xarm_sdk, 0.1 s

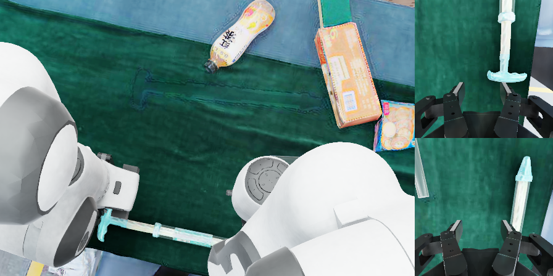R 345 -44 90, 0 0 -100, -100 -10 0, 56. L 301 242 88, 1 1 -100, -100 -4 -1, 51. Camera 218 11 1105, 23 6 -97, 24 -97 0
right.set_servo_cartesian([344.8, -43.9, 89.7, 180.0, 0.0, -84.3])
right.set_gripper_position(563)
left.set_servo_cartesian([300.8, 241.8, 87.9, -179.7, 0.3, -87.9])
left.set_gripper_position(510)

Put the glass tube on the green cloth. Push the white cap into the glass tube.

right.set_servo_cartesian([370.9, -60.9, 87.4, 180.1, -0.1, -83.9])
right.set_gripper_position(556)
left.set_servo_cartesian([317.7, 258.3, 86.7, -180.0, 0.1, -87.9])
left.set_gripper_position(509)
